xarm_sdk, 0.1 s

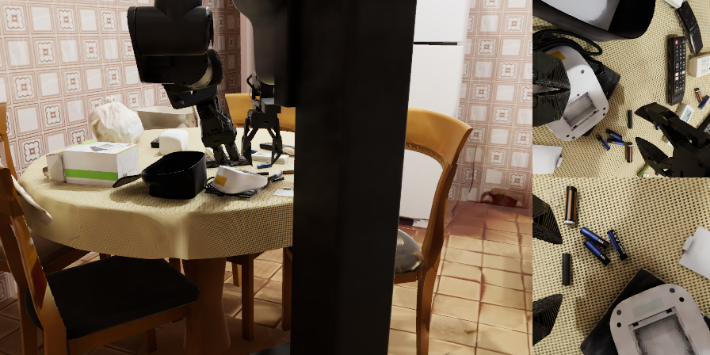R 279 -74 34, 0 1 -100, 22 97 1, 60. L 163 80 84, 49 -44 -76, -42 -88 24, 0. Camera -1059 612 435, 85 -45 -28, -46 -89 0
right.set_servo_cartesian([279.1, -73.6, 34.1, 179.6, -0.1, 167.1])
right.set_gripper_position(536)
left.set_servo_cartesian([163.4, 79.9, 84.3, 162.6, -37.6, -14.8])
left.set_gripper_position(0)

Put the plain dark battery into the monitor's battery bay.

right.set_servo_cartesian([279.4, -73.9, 29.4, 179.6, -0.1, 167.1])
right.set_gripper_position(534)
left.set_servo_cartesian([162.0, 82.4, 82.0, 163.7, -36.9, -15.4])
